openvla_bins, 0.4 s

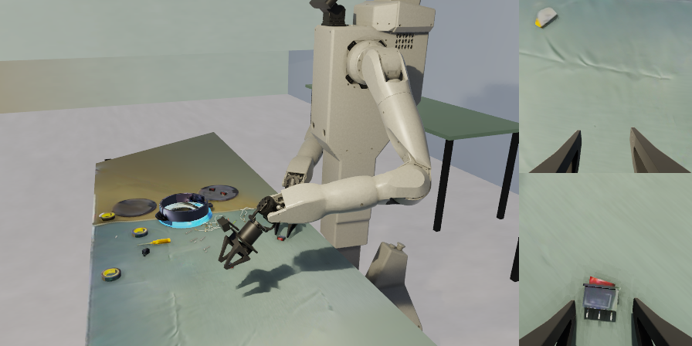R 91 245 1888, -23 94 -23, -92 -14 37, 48. L -104 268 1402, -66 75 -4, -40 -31 86, 41. Base. Camera 898, 0 -94 -34

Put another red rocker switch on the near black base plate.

129 133 128 127 127 127 47 128 128 128 128 128 128 118 128 128 128
